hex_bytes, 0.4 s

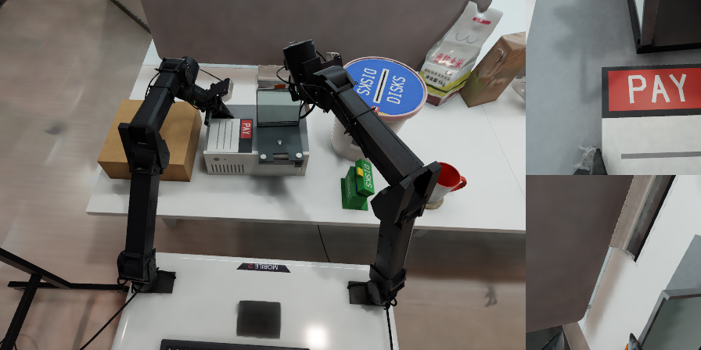R 98 538 657, 1 53 85, 24 82 -51, 33. L -99 733 692, 75 66 -2, -6 3 -100, 0. Camera 864, 1 84 54, 100 -1 0

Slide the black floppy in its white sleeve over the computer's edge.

62D7A58C37A77719E69BE8119248107348058C7FFF
